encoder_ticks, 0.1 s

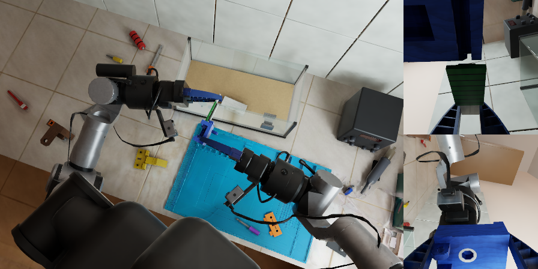R joints -82 -51 95 -97 148 44 27, 296 134 259, -22 98 2, -20 -6 98, 78. L joints -3 24 26 -109 111 69 -99, 400 188 254, 56 -83 6, 19 6 -98, 19. Camera 127 12 1055, 21 17 -96, 64 -77 0
1120,1471,3134,940,3733,2544,2350,78,2014,2322,2345,802,3309,2835,917,19

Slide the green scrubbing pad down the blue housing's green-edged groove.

1120,1471,3134,940,3733,2544,2350,37,2035,2309,2351,784,3312,2832,924,0
